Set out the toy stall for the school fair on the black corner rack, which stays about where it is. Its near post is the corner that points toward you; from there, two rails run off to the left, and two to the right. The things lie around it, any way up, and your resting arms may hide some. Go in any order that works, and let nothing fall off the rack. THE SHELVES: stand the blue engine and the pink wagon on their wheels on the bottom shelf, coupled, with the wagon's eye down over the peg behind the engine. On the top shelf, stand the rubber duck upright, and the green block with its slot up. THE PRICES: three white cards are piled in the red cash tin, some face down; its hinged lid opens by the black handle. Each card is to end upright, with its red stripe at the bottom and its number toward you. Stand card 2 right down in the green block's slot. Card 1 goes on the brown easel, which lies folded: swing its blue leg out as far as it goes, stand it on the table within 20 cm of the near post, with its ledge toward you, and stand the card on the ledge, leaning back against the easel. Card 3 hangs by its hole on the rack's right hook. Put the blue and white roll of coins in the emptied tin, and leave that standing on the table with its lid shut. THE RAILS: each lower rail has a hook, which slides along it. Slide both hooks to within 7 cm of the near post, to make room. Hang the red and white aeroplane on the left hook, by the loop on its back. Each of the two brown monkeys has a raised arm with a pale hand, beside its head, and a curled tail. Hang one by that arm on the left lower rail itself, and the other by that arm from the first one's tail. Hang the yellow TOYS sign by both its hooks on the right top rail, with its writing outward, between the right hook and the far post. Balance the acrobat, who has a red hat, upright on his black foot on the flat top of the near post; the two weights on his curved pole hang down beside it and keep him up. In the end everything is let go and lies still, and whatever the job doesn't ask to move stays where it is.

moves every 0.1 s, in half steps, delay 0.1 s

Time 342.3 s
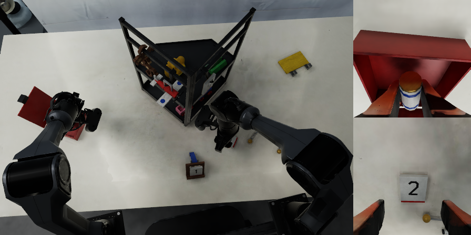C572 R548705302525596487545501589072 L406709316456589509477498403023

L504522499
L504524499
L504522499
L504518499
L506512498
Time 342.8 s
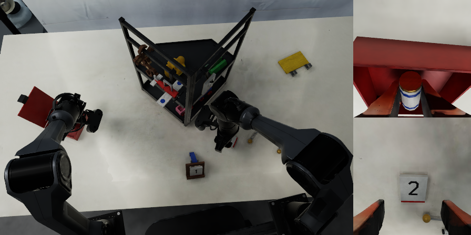C572 R548705302525596487545501589072 L406712316456589509477498403023

L505508496
L505506496
L505506496
L506506498
L504506499
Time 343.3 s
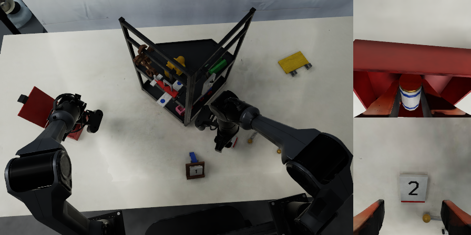C572 R548705302525596487545501589072 L406713316456589509476498403023

hold
hold
hold
hold
L500500500500500500523
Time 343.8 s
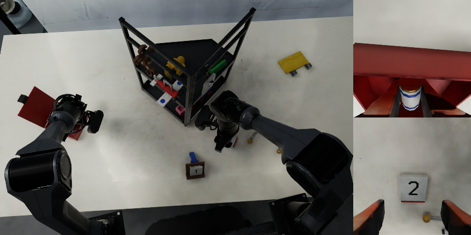C572 R548705302525596487545501589072 L407713316456589510476499403023

L500500500500500500523
L500500500500500500513
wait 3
L504490499
L510480497
L513468496
L519456494
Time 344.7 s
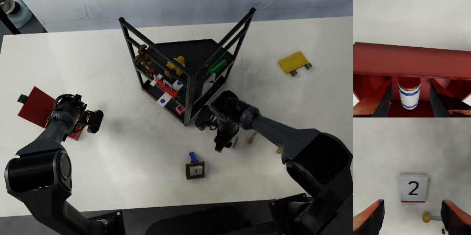C572 R548705302525596487545501589072 L407712316456589510476499403045

L529438493
L538424493
L528440496
L517460501
L509480502
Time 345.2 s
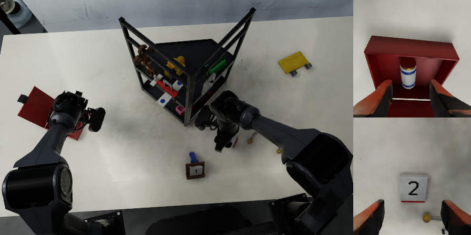C572 R548705302525596487545501589072 L411703314456589509477499403045

L505486503
L506486505
L506486505
L506488505
L503492503
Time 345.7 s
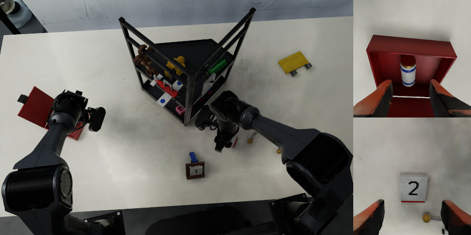C572 R548705302525596487545501589072 L412701315456589510477499403045

L501496502
hold
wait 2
R498514501
R498528501500498500500
R500528500
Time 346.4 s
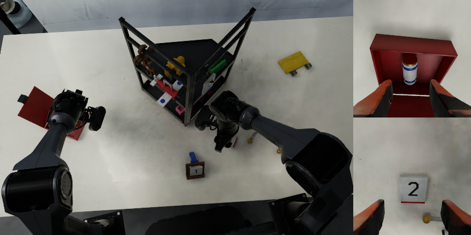C572 R548707302525596487545501589072 L412701315456589510476499403045

R501526498
R502522499
R502520499
R504518499
R504518499
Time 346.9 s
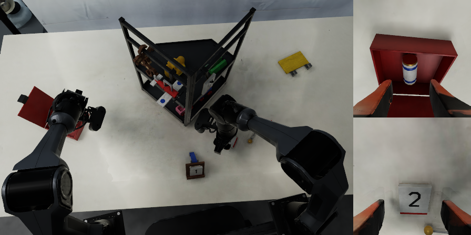C572 R548711301525596487545501589072 L412701315456589510476499403045

R504518501
R504518501
R504510501
R502504501
R502502501
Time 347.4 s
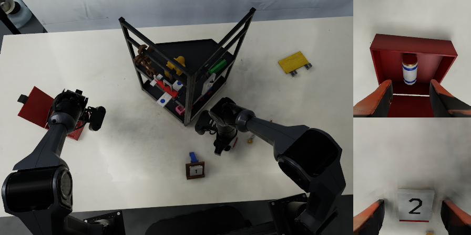C572 R549714301525596487544501590072 L412701315456589510476499403045

hold
R502502499500500500461
R502502499500500500461
R502502499500500500476
R502500499500500500494
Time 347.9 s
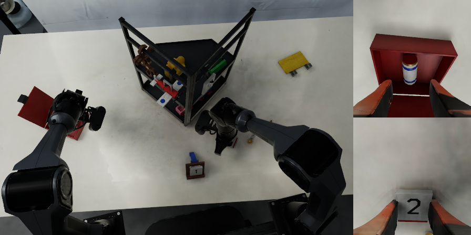C572 R549714301525596487544501590039 L412701315456589510476499403045

R501500498500500500494
R501500498500500500494
R502502499500500500504
R502500499
R501500498
R501500498
R500484500 L485480500507490494494
R500468500 L468460499511478488494
R502444499 L456442499516470485491
R501420502502502501500 L448434495518464482493
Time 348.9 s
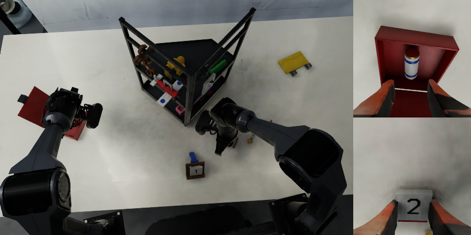C572 R550712300525596487544501590039 L409696316460591511485505401036

R500436515516504512500 L450436492519464480490
R500460527528506523500 L450436492519466480493
R497480539536508529500 L450438492519466480490
R492486550541508532500 L448440493519466480493
R483480561543508533500 L446444493521466479490
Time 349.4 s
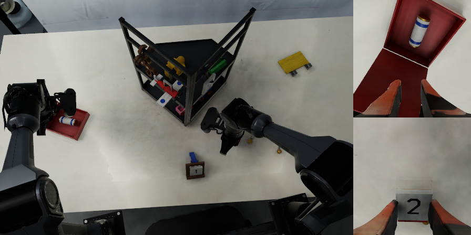C572 R550706302514599500547493588039 L398682315469594514511519402021

R476474568544508535500 L444446494520466477493
R473468571544508535500 L441452499520466477492
R472462573544510537500 L439458499520466477494
R473456571544510537500 L435472501518466478489
R473452571544508537500 L434482501518468476493
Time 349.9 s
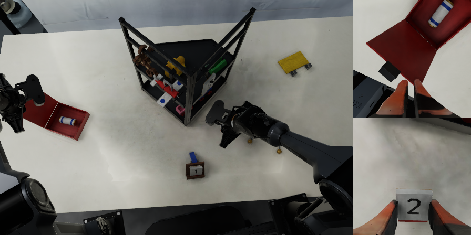C572 R547703313493596526555482582039 L386671316477595523538530412000

R476446568544508537500 L454494501511478482500
R478442565543506537500 L477504501505488488500
R480434560541506540500 L494510500500496494500
R484430557541506540500 L501512502
R487424554542504542500 L499510502
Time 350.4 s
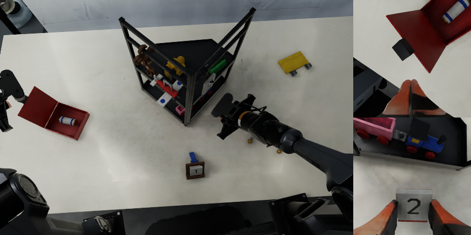C572 R544697323474582550563476574039 L380669316482595526548531418000

R488420552540504542500 L498510501
R490414549538502545500 L498508501
R488410545538500545500 L500506500
R491404540537500545500
R494400537537498545500
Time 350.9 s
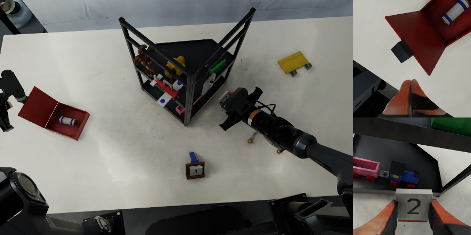C572 R543685330455559567571478567039 L380670316483595525549530418000

R498392534535498546500
R500388529535498546500
R500388527532498545500
R500390527532498543500
R494398535529496539500
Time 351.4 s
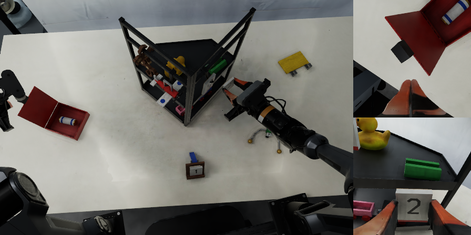C572 R543669336442531575576488564039 L380670316483595525549530418000

R486406544525496536500
R478426552520496534500
R476442553517496528500
R485458540514498519500
R488470537511498516500
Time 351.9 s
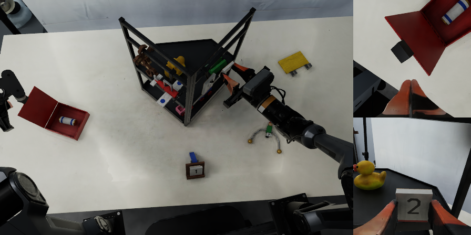C572 R538660343435512575575496566039 L380670316483595525549530418000

R488476535510500514500
R488478537510500514500
R491478532510500512500
R492478528510500512500
R490478524509500510500
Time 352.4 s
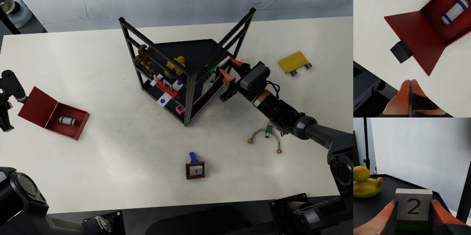C572 R536661347434507574575499567040 L380670316483595525549530418000

R490480524509502510500
R493484525507502508500
R494484523506502507500
R496484516506502505500
R498486513506502505500
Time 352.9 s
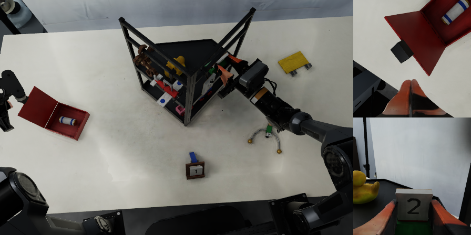C572 R535661350433503575575500567040 L380670316483595525549530418000

R499486511505502503500
R499484511
R499486511
R498486509
R500488506
